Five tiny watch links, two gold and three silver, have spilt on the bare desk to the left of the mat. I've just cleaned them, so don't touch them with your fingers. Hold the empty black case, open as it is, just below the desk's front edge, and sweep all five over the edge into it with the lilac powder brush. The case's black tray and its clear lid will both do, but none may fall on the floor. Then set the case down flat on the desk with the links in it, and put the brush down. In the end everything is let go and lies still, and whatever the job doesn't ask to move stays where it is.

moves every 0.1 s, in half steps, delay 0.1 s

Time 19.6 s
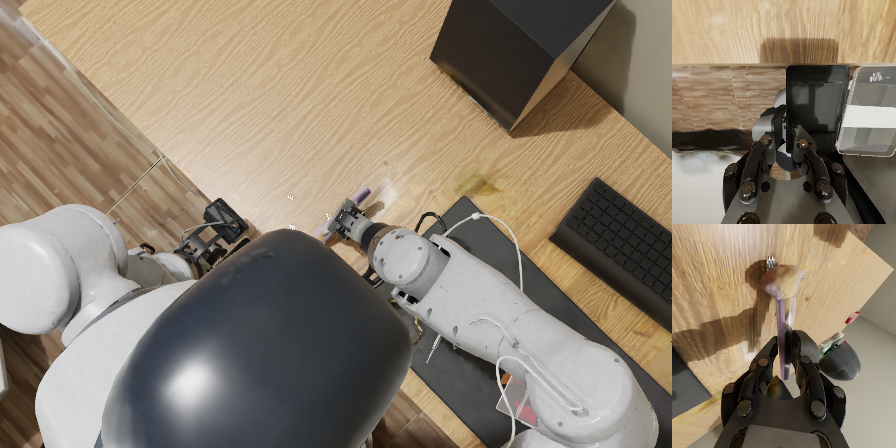C580 R500807302455578544429439536018e566701234 L452824287525593526571500430001e362734272

R445502412
R465488442e514504483
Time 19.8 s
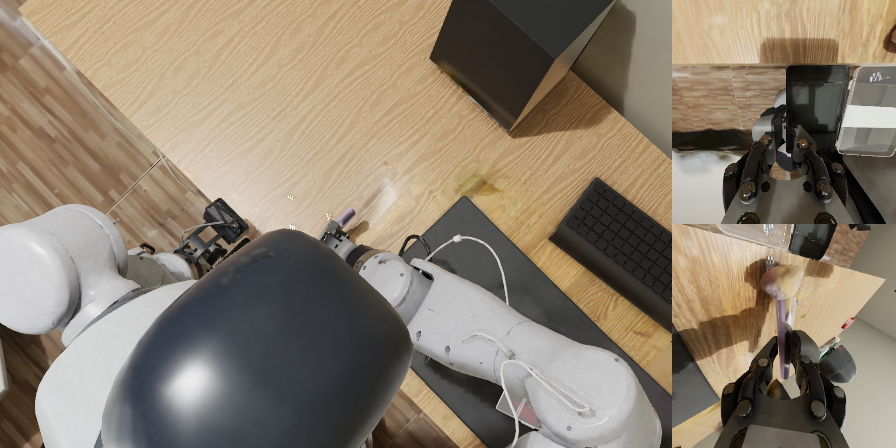C580 R495808293455578544429439536018e567701233 L452824287525593526571500430001e362734272

R485476473e514494483
R515472533503500500490
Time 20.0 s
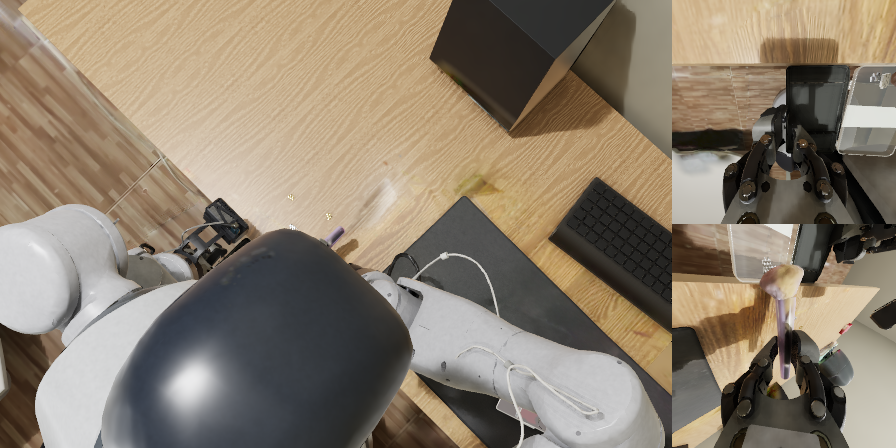C580 R492807288455579542429440536018e568701232 L452824287525593526571500430001e362734272

R536478571503496500490
R559490613506496500490
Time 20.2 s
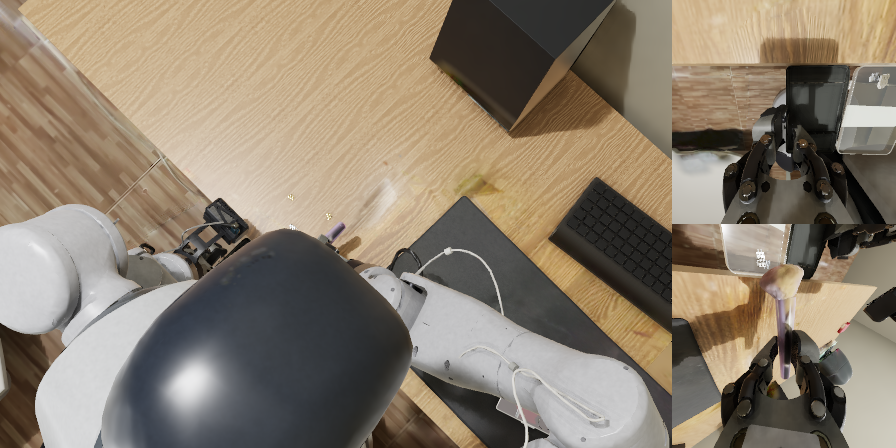C580 R493804291454578541429439535018e569700231 L452824287525593526571500430001e362734272

R569498631507494499490
R574502637506494497490
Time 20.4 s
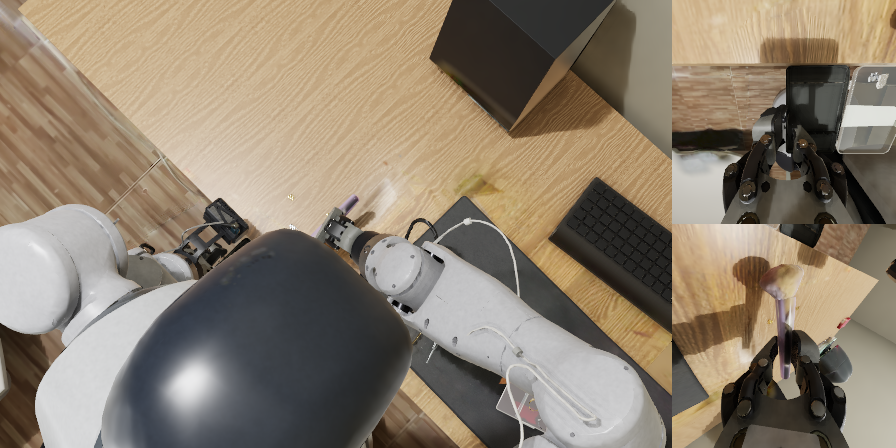C580 R499804303452577542428438532018e567700233 L452824287525593526571500430001e362734272

R570504635506494497490e470546535
R541512583e481544521
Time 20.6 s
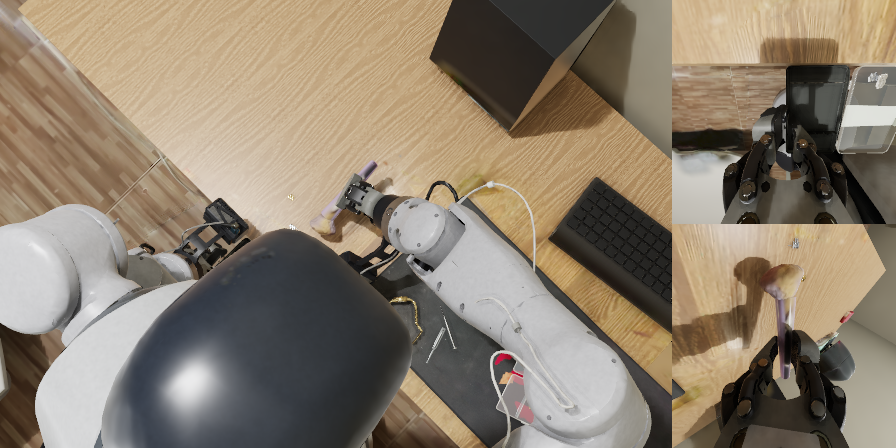C580 R507804317452577541427438529018e564703236 L452824287525593526571500430001e362734272

R510520527
R493518496
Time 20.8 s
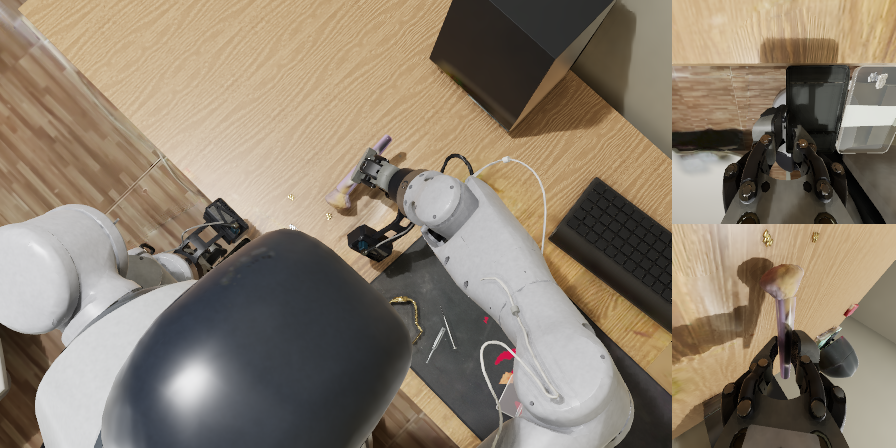C580 R511805324452577543426438528018e563707238 L452824287525593526571500430001e362734272

R499510499
R501504501
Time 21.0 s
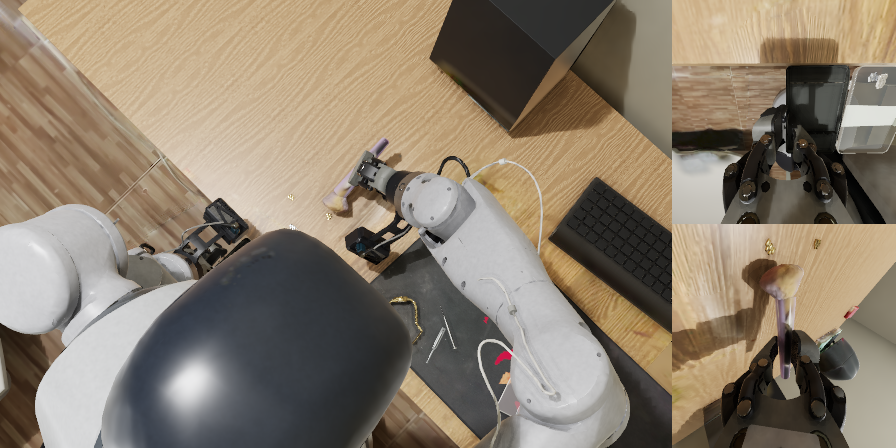C580 R510807323452577542427438528018e562708239 L452824287525593526571500430001e362734272

hold
hold
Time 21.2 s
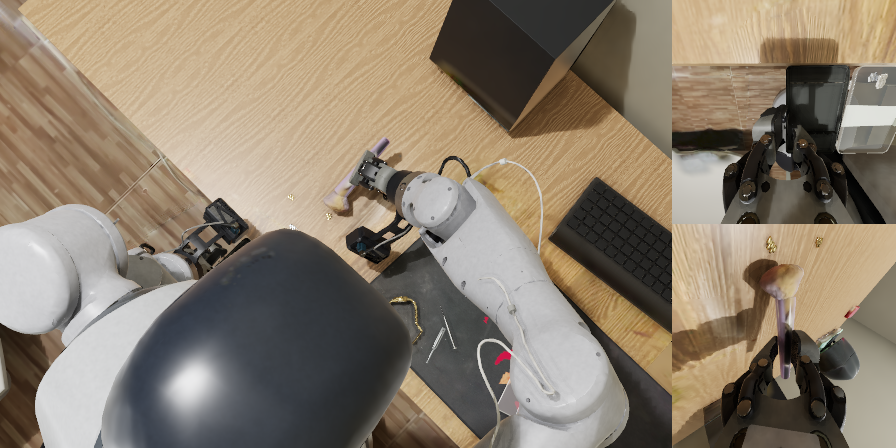C580 R510807323452577542427438528018e562708239 L452824287525593526571500430001e362734272

hold
R493502496499496501490
R487504490499492501490
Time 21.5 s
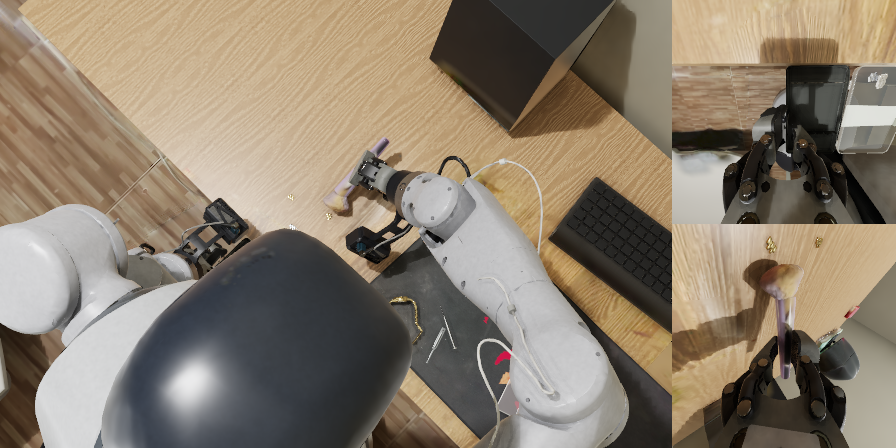C580 R510807323451577542427438528018e562708239 L452824287525593526571500430001e362734272

R478504466
R470502443 Le500500466
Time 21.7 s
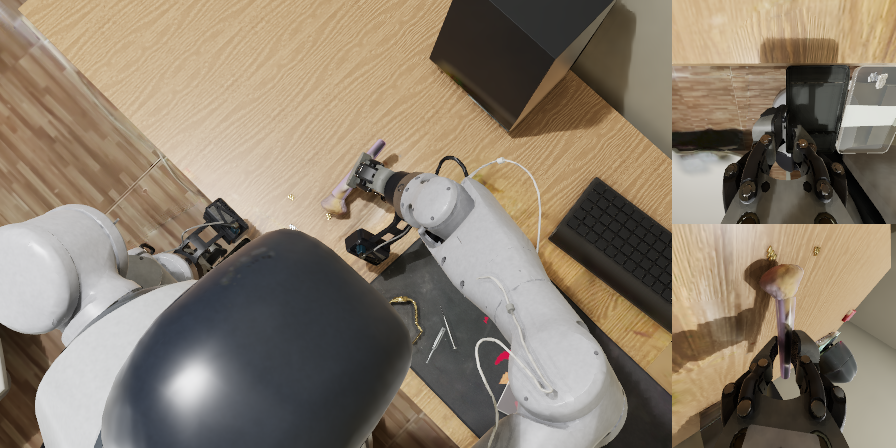C580 R508807322450576541426438526018e562708239 L452824287525593526571500430001e362734271

R467502429 Le502500459
R471500430
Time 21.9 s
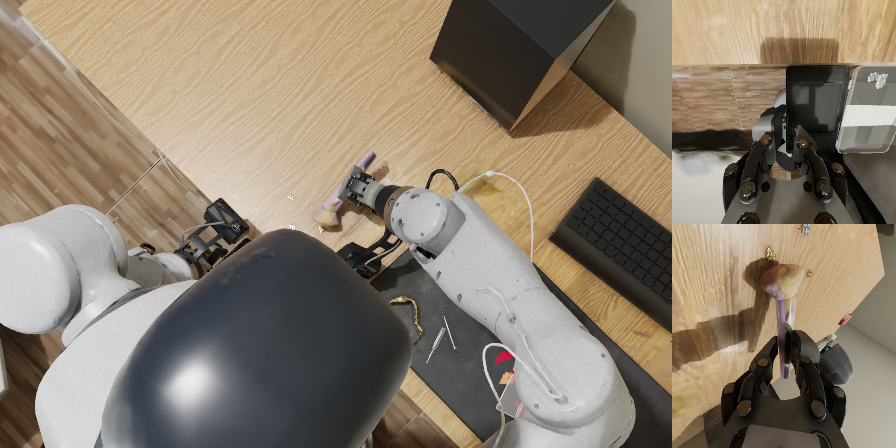C580 R505808316450576541426438526018e564707237 L452824287525593526571500429001e362734268

R470500432
R470500432
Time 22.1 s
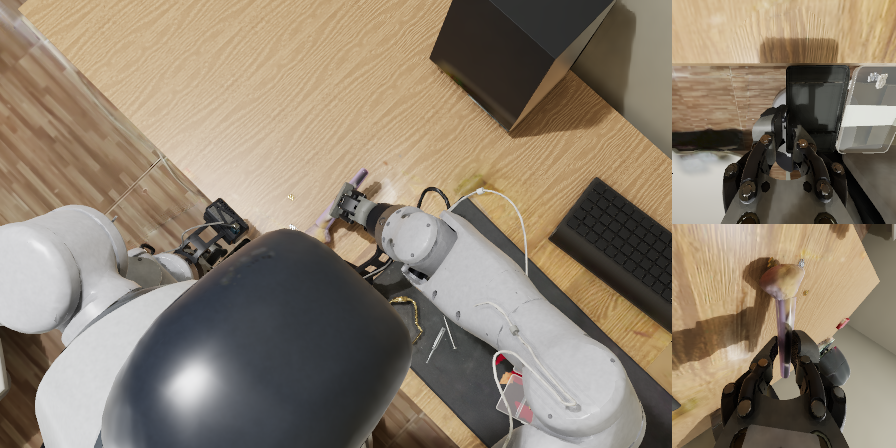C580 R501808309450576541426438526018e566706235 L452824286525593526571500430001e362734267

R468500430e522502473 Le502500482
R468500430e522506473 Le503500477
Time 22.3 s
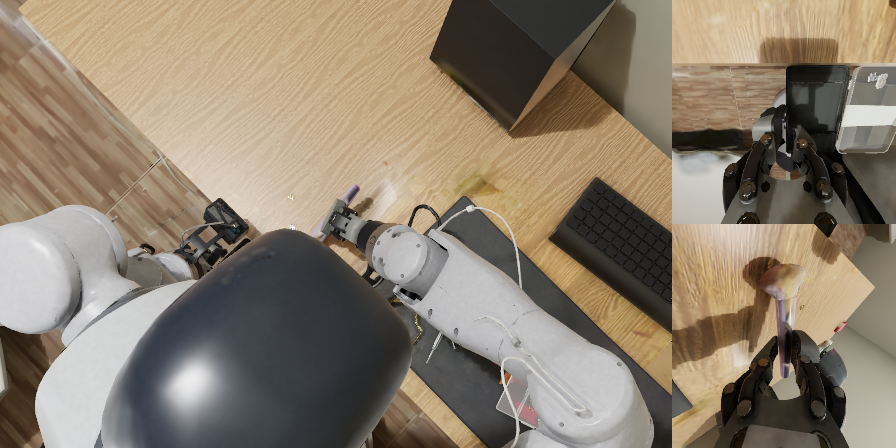C580 R498808302450577541426438526018e568705233 L452824287525593526571500430001e362734266

R464498432
R464498432
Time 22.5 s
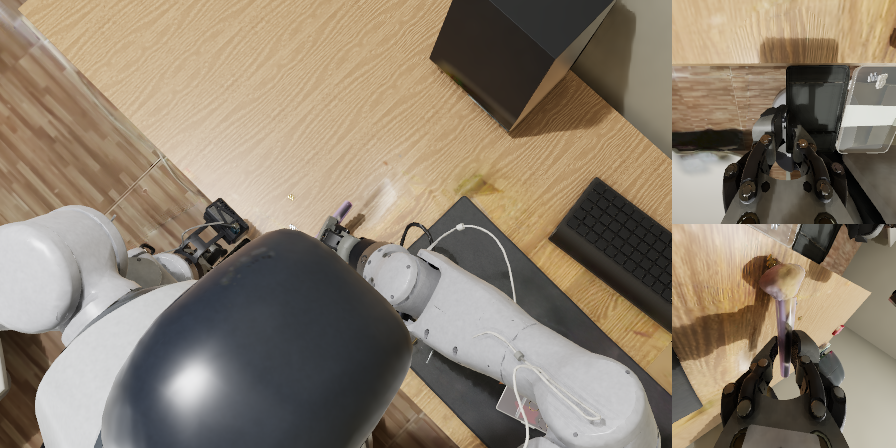C580 R495808295450577541426438526018e570706231 L452824287525593526571500430001e363734264

R479488456
R492476480
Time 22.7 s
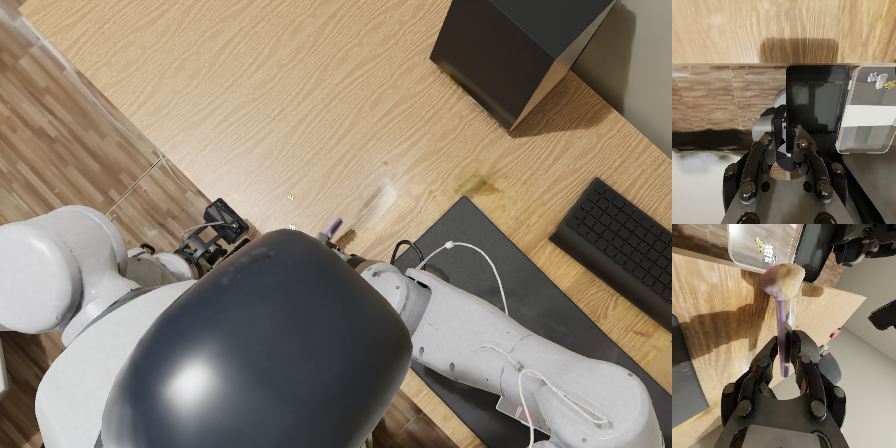C580 R491807289450577540426438526018e571705229 L452824287525593526571500430001e363734264

R504472533 L496498499
R503478567503502500490 L493498496e499492484
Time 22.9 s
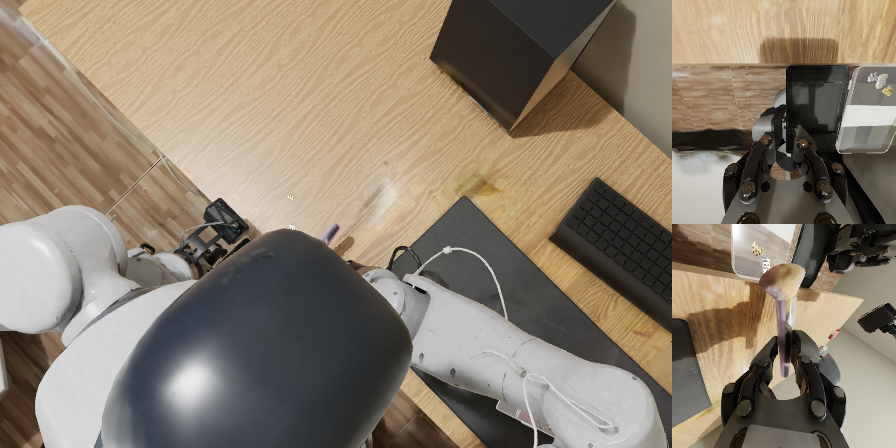C580 R491805289449577539426438526018e571704229 L451824287525593526571500430001e362734263

R507488588506502500490 L481500510e493482490
R504498588 L467502521
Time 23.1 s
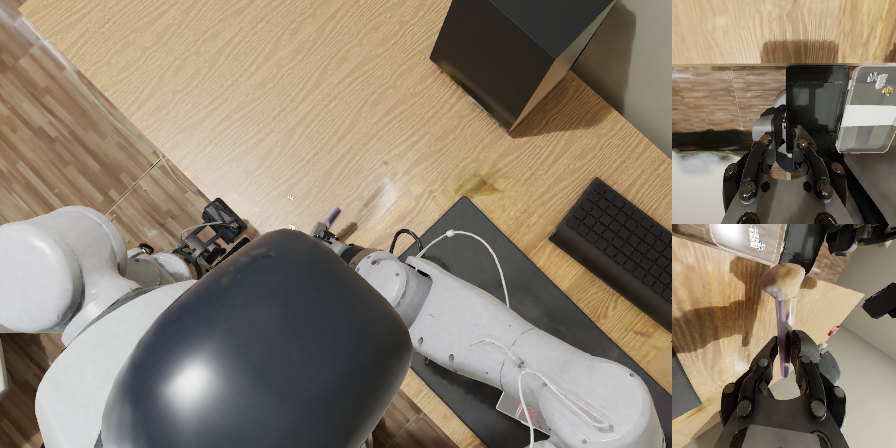C580 R492803296450576541426438526018e569704231 L451824287526593526571500430001e362732263

R504502591503502500490 L457502533
R502500591 L453502538
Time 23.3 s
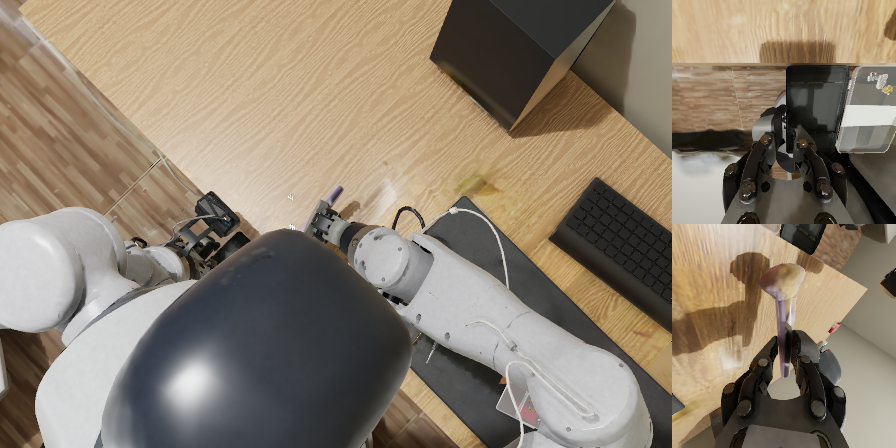C580 R493804305450576541426437526018e567705234 L448824290526593526571500430001e361729263

R503500589503502500490 L451502539
R503500589e466530531 L451502539
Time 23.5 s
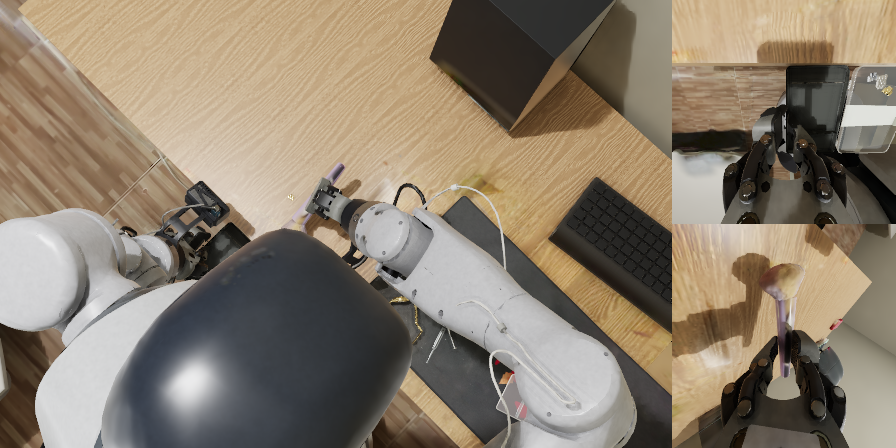C580 R493804314450576542427437526018e563707238 L444824294526593526571499430001e359726264

R502500591503500500490e463534531 L467502526
R502500591503502500490 L483502511
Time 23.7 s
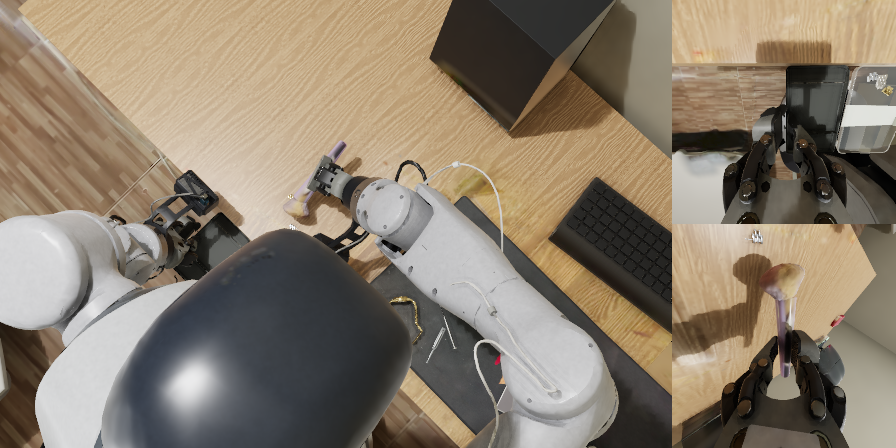C580 R494804323450575543426437525018e559710241 L440824298526593526571500430001e358722265

R499508554 L496502501
R497518517 L499502501
